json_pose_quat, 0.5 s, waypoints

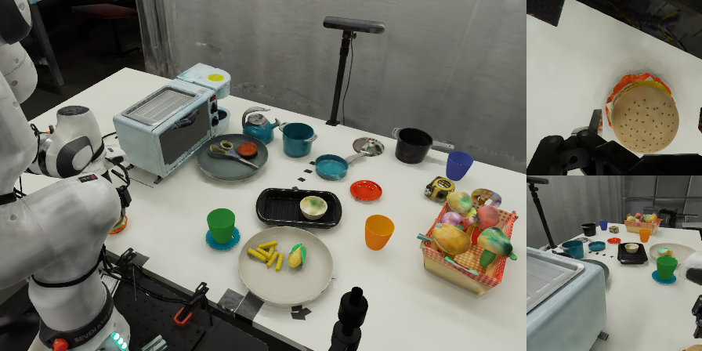R 294 281 56, -2 0 -100, -45 89 1, 87. Camera -200 -504 891, 67 37 -64, 49 -87 0
{"arm": {"position": [0.294, 0.281, 0.056], "rotation": [0.012, 0.232, -0.973, -0.002], "gripper": 0.087}}

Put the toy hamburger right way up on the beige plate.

{"arm": {"position": [0.300, 0.279, 0.041], "rotation": [-0.001, 0.236, -0.972, 0.000]}}
